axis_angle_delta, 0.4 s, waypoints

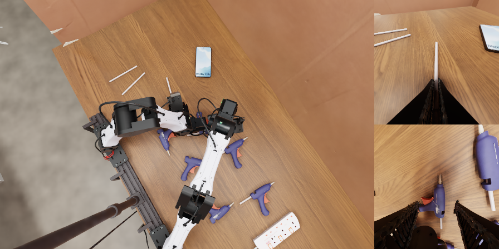R 426 69 69, 15 13 -98, -37 -91 -18, 61. L 334 282 13, 23 82 -52, 96 -27 0, 6. Camera 218 -18 999, 11 17 -98, 85 -52 1

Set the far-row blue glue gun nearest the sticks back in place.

right position: 0.0 0.0 0.0; rotation: -0.47 0.45 -0.76 0.2; gripper: 6.2
left position: -0.7 0.7 2.5; rotation: -0.92 0.36 0.16 1.9; gripper: 0.0
